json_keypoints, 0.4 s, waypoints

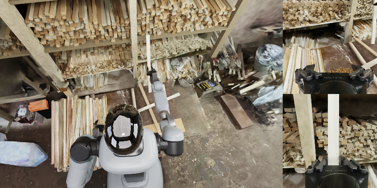R 806 -184 320, 95 12 -29, 13 -99 0, 30. L 315 225 267, 83 -11 -55, -13 -99 1, 102. Camera -174 -48 1597, 47 -3 -88, -6 -100 0
{"right": {"points": [691.9, -199.0, 355.0, 802.5, -159.3, 320.1, 809.0, -209.3, 320.1]}, "left": {"points": [216.3, 237.8, 333.1, 307.6, 164.2, 267.0, 323.2, 285.0, 266.3]}}

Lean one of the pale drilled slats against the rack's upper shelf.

{"right": {"points": [704.0, -198.8, 345.6, 815.5, -167.0, 310.0, 819.9, -202.0, 310.1]}}
